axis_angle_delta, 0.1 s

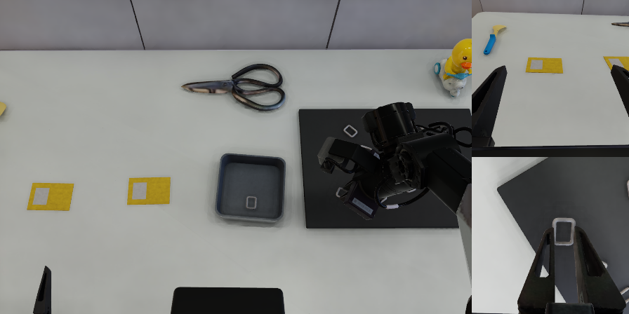R 292 -198 65, 14 31 -94, 89 -46 -2, 18. L 123 334 116, 100 1 -3, 1 -100 4, 96. Camera -14 -11 855, 42 1 -91, 2 -100 0

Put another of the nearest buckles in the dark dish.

right position: 0.1 7.4 0.3; rotation: 0.00 -0.05 1.00 9.0; gripper: 0.0
